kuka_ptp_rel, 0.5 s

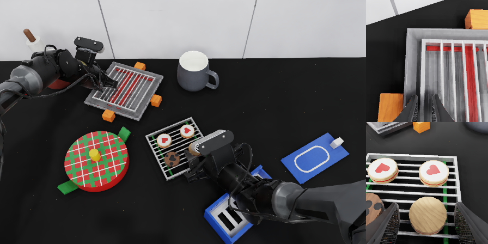R joints 36 103 -32 10 -35 -4, 336 -70 35, 74 45 -50, 52 -86 -1, 51. L joints -11 127 -100 -12 33 20, 556 190 28, 52 -22 -82, -36 -93 1, 12. Camera 16 -37 628, 56 0 -83, 1 -100 0

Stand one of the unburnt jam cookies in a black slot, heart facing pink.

R: PTP_REL {A1 0.17, A2 0.27, A3 -0.22, A4 0.22, A5 -0.06, A6 -0.08}
R: GRIP(50.0)
L: PTP_REL {A1 -0.02, A2 -0.21, A3 0.50, A4 -0.07, A5 -0.28, A6 0.07}
L: GRIP(11.5)
